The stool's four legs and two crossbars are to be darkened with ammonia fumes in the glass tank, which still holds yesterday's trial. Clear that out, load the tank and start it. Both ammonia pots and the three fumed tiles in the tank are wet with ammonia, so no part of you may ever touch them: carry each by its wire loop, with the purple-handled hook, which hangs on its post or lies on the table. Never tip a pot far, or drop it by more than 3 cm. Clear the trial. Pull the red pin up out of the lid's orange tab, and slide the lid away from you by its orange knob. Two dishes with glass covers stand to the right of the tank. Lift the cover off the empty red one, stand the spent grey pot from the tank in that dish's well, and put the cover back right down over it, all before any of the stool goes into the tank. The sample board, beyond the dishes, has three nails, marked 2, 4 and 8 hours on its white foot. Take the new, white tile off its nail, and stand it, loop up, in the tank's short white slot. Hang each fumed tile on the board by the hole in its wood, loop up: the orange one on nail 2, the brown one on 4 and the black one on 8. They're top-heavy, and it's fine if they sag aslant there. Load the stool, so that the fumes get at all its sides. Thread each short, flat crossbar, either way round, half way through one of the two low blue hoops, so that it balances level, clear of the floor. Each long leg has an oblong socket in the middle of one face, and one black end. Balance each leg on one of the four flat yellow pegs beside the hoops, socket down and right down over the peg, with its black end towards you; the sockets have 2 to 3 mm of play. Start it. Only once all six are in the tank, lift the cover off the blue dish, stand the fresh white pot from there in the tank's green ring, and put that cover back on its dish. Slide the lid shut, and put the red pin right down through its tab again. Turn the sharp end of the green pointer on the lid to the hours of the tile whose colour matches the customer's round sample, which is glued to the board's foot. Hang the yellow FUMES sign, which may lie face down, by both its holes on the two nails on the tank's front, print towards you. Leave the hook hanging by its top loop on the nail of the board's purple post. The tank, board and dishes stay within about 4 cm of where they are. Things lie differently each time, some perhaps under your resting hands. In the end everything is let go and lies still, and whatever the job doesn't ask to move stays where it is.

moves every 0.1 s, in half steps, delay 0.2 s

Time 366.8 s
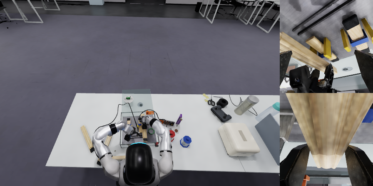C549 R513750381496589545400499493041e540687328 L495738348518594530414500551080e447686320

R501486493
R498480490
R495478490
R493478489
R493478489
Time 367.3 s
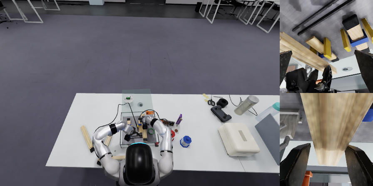C549 R514748380497589545400500493041e541685328 L495738348518594530414500551080e447686320

R493470486
R493462484
R493456481
R493458478
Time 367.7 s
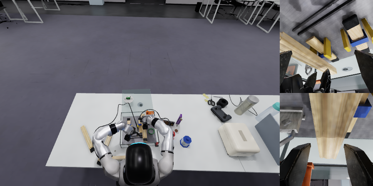C549 R515744378497589545400500493041e544682327 L495738348518594530414500551080e447686320

R492472482
R491488489
R490496497
R493494499
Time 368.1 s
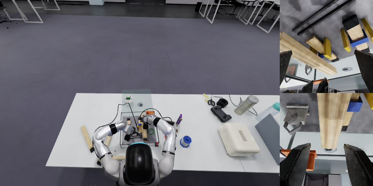C549 R515738376497589545400500493041e547677326 L495738348518594530414500551080e447686320

R493494499
R492494501
R494496500
R497498500
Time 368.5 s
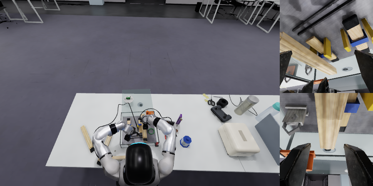C549 R515738375496589545400500493041e547677326 L495738348518594530414500551080e447686320

hold
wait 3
R505498470489508504500
R509496440477516509500
R508496441478516510500
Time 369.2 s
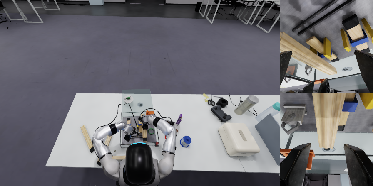C549 R514737375496590544400499493041e547677326 L495738348518594530414500551080e447686320

R512494437479514509500
R522488432479514509500
R529484423477516509500
R515490442484510507500
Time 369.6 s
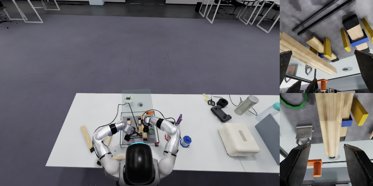C549 R517735365495594534400494504041e553674323 L495738348518594530414500551080e447686320

R515490442485510505500
R522488437482512506500
R531484424479516506500
R518492442483510504500
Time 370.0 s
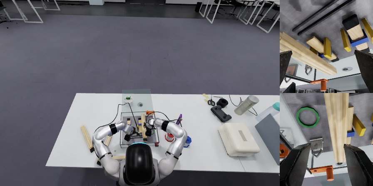C549 R522732355494597525401491513041e561671319 L495738348518594530414500551080e447686320

R517492441482514506500
R522490432479518506500
R525488427479522506500e542506460
R519494419475524508500e538508462
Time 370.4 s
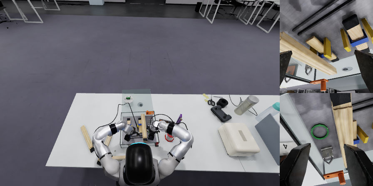C549 R527729345492598516404489524041e567669313 L495738348518594530414500551080e447686320

R513496417474528509500
R507498440482520506500
R497506445482522506500
R491512445478530507500
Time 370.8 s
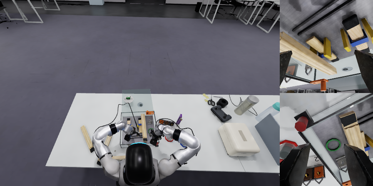C549 R531726332489599506409488540041e574669305 L495738348518594530414500551080e447686320

R481520442475538510500
R473526448475540510500
R463534458478540510500
R457538464479542509500
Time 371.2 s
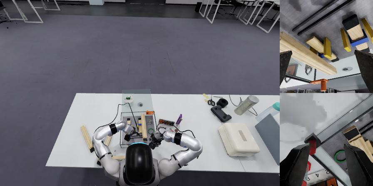C549 R528728324484599498419488558041e575669303 L495738348518594530414500551080e447686320

R452544470479544509500
R450546476479544509500
R447548481481546510500
R445548484484546510500
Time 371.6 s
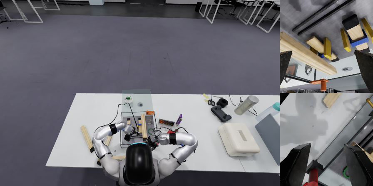C549 R519734318476597492436490576041e570670310 L495738348518594530414500551080e447686320

R446546486485546511500
R454540487488542511500
R470526492491530508500
R475522489491526508500
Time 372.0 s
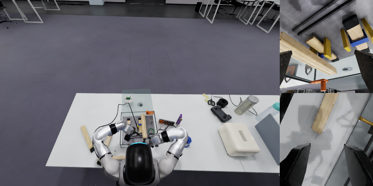C549 R509742315467594491458494591041e561675320 L495738348518594530414500551080e447686320

R475522486491524508500
R477522481491524508500
R482514484492518506500
R487512484493516505500
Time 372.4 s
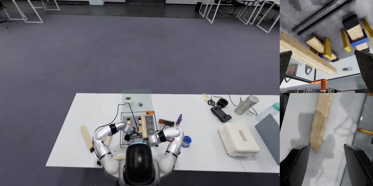C549 R504746314461592493474496596041e558680323 L495737348518594530414500551080e447686320

R489510482493514505500e500530503
R490510478492514506500e503532503
R491508479494514508500
R491508479495514506500
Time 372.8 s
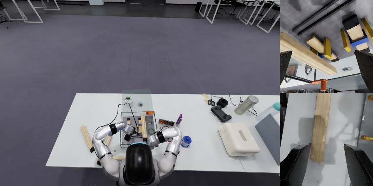C549 R501748313457590495485498599041e557684324 L495737348518594530414500551080e447686320

R493506478493510505500
R497504482495504503500
R499504486
R500504487
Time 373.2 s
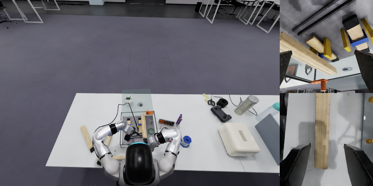C549 R500748311454589498493498600041e557688324 L495737348518594530414500551080e447686320

R502504488
R502506488
R502504491
R502502494
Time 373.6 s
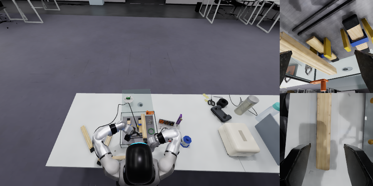C549 R499749311453588497493499600041e557688324 L495737348518594530414500551080e447686320

hold
hold
hold
hold
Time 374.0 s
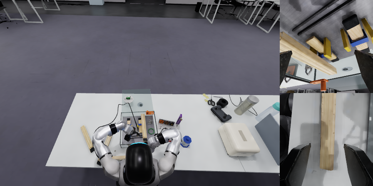C549 R500749310453588496492501600041e557689324 L495737348518594530414500551080e447686320

R494516500
R487532500500502500500
R489528501
R490524505
R490522505
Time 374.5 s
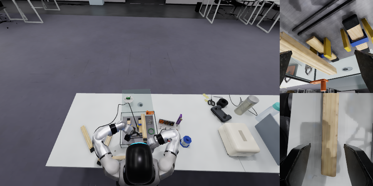C549 R499752309453588495493501600041e556692325 L495737348518594530414500551080e447686320

R490524502
R492520503
R495510503
R494510500
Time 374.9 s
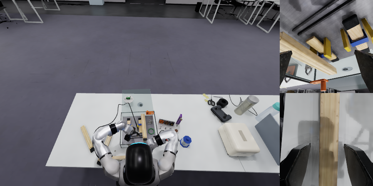C549 R497756309454588496493501600041e554695325 L495737348518594530414500551080e447686320

R493512499
R490514499
R490514502
R493508502
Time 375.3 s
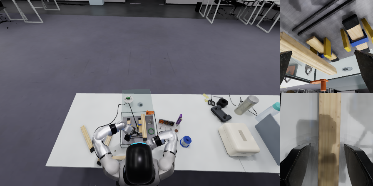C549 R496758309454588496493501600041e553697325 L495737348518594530414500551080e447686320

R497504500
hold
hold
hold
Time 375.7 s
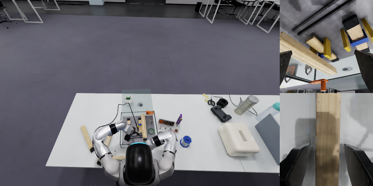C549 R495760309454589497494500600041e552698325 L495737348518594530414500551080e447686320

R498500499499500502460
R498500499499500502460
R500498500500500500475
R500500500500500500479
R500500500498500499479
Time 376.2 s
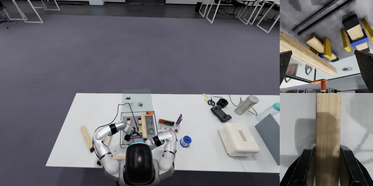C549 R495760309453588497494500600022e552698325 L495737348518594530414500551080e447686320

R500500500500500500479
hold
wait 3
R500480500 L500500500500500500476
R500460500 L500500500500500500476
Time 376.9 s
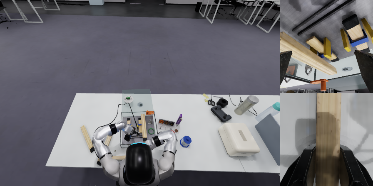C549 R495760309453588497494501600022e552698325 L495737348518594530414500551080e447686320

R498444499 L502476486495504488487
R498442496 L505450473490508475500
R507422504509494505490 L508432460483512467500
R515402513522484511490 L516430453481516463500
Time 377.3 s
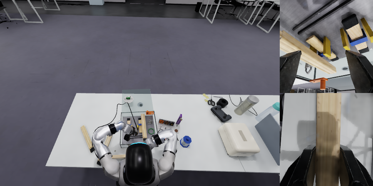C549 R495753310453588497494500600022e553693325 L494735348521593529414503551056e446685319

R529406525527480515490 L515430452481516463500
R536424528527476515490 L513428454481516463500
R536444538527478515490 L512426455481514463500
R532456540526478512490 L511424457481514463500
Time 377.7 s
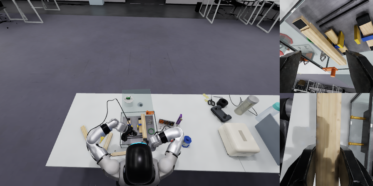C549 R500738313448585504487488598022e561681321 L495723341541589518421525556056e440681314

R529466540524480512490 L510450469487510476500
R526470543525482514490 L507476482492506488500
R526474546528480513490 L504492493495502496500
R527474549528480513490 L504496495
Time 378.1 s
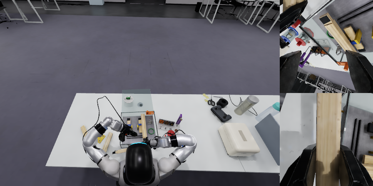C549 R507731320441581509478474594022e574679309 L496713335556582508430542558056e437679310

R528478553531478513490 L504496498
R525482553531478513490
R520486551532476514490
R514486551534476516490
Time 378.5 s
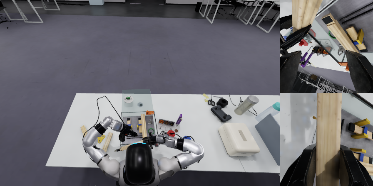C549 R512727328433573514472458586022e580679299 L497713335557582507431543558056e437679310

R507488548535476517490
R498488546537476518490
R487488536537476518490
R482490530534478516490
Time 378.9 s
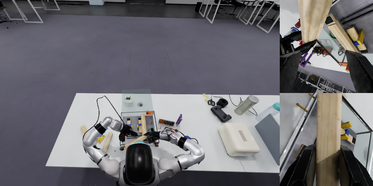C549 R514726336424563517465439571022e581682298 L497712335558582506431544557056e438679311

R487492521525486511490
R489490517521488510490
R487488515521490510490e498522509
R485488514521488510490e497524510
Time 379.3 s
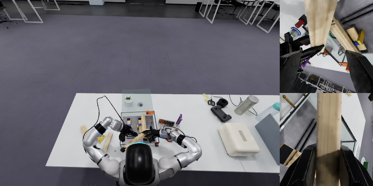C549 R511725340417553517463425555022e580685302 L497712335558582506431544557056e438679311

R489484517521492510490
R487478515526488512490
R488482511528484513490
R492484509524486512490
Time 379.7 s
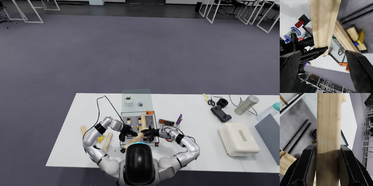C549 R508725342413547517464418544022e580689304 L497712335558582506431544557056e438679311

R498488509513494506490
R501490508505498504490
R500490506
R500490506
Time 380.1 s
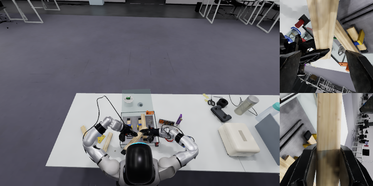C549 R507724342410541514465412533022e579691305 L497712335558582506431544557056e438679311

R500490506
R500492506
R500494506
R500496503
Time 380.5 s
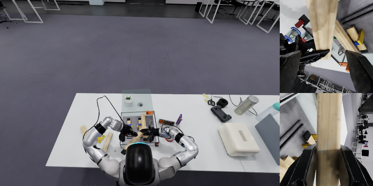C549 R507723342410540514466412532022e579691306 L497712335558582506431544557056e438679311

hold
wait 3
L510516501498500499500
L520530501
L517528501
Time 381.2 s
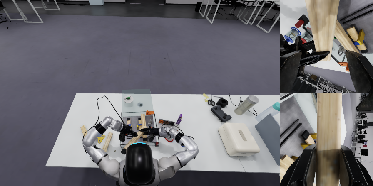C549 R507723343409540515466411532022e579691306 L497713335558581506431545557056e438679311

L513522503501500498500
L513522503
L514524502
L512520502500500500500
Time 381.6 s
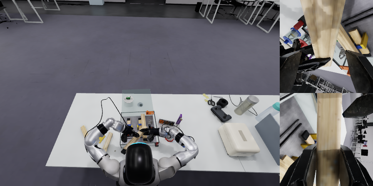C549 R507723343409540515466411532022e579691306 L500717335559581505431546556056e439682312

L507512501
L507512501
L507514501
L503514500
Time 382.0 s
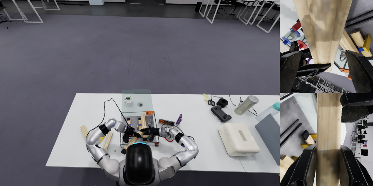C549 R507723343409540515466411532022e579691306 L502720335559581505431547556056e439684314

L503514500
L506514500
L506512500
L501508498
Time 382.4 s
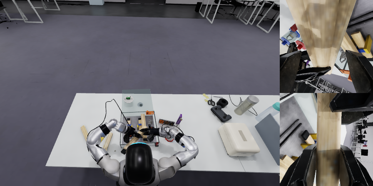C549 R507723343409540515466411532022e579691306 L503721336559581505431547556056e440685314

L498506499
L498504499
L498504499
L498504499
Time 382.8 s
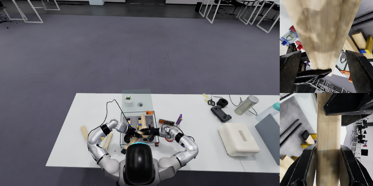C549 R507723343409540515466411532022e579691306 L504722336559581505431547556056e440686315

L498504499
hold
hold
L500500500500500500460
L500500500500500500460
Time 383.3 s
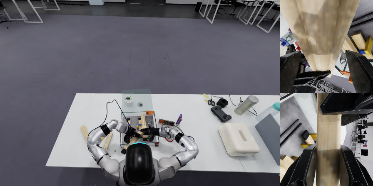C549 R507723343409540515466411532022e579691306 L504723336559581505431547556056e440686315

L500500500500500500460
L499500502502500501467
L499500502502500501467
L499500502502500501467
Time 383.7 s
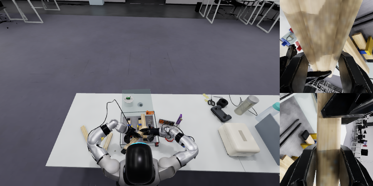C549 R507723343409540515466411532022e579691306 L504723335559581505432547556034e440686315

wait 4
R500500500500500500522
R500500500501500498522
R500500500501500498517
L503498497
L503498497
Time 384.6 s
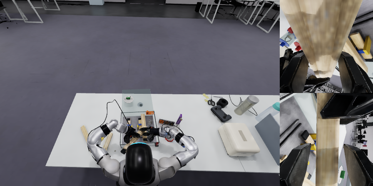C549 R507723343409539515467411532041e579691306 L503723336558581506431545556034e440686315

hold
hold
hold
hold
